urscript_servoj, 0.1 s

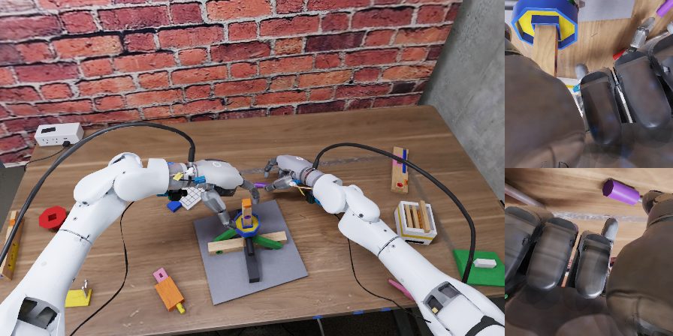R joints -32 -24 -33 -78 -31 -8 14, 676 -75 43, 13 49 -86, -97 25 0, 32, tips -58 -145 231, -56 -185 231, -26 -147 132, -5 -150 127, 11 -158 120. L joints 17 40 41 -82 18 -43 -41, 504 25 160, -18 -17 -97, 71 -70 -1, 73, tips -84 127 218, -83 213 217, -34 149 119, -14 153 120, 4 157 115. Camera 41 66 873, 64 -10 -76, -15 -99 0
servoj([-0.5582, -0.4258, -0.5775, -1.3605, -0.5335, -0.1478, 0.2398]) # right
rq_move(169) # right
set_thumb([-0.058, -0.145, 0.231]) # right
set_index([-0.056, -0.185, 0.231]) # right
set_middle([-0.026, -0.147, 0.132]) # right
set_ring([-0.005, -0.150, 0.127]) # right
set_little([0.011, -0.158, 0.120]) # right
servoj([0.2891, 0.6954, 0.7123, -1.4225, 0.3086, -0.7511, -0.7148]) # left
rq_move(57) # left
set_thumb([-0.084, 0.127, 0.218]) # left
set_index([-0.083, 0.213, 0.217]) # left
set_middle([-0.034, 0.149, 0.119]) # left
set_ring([-0.014, 0.153, 0.120]) # left
set_little([0.004, 0.157, 0.115]) # left

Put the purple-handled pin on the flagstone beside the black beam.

servoj([-0.5568, -0.4225, -0.5821, -1.3597, -0.5369, -0.1509, 0.2363]) # right
rq_move(166) # right
rq_move(49) # left
set_middle([-0.034, 0.149, 0.120]) # left
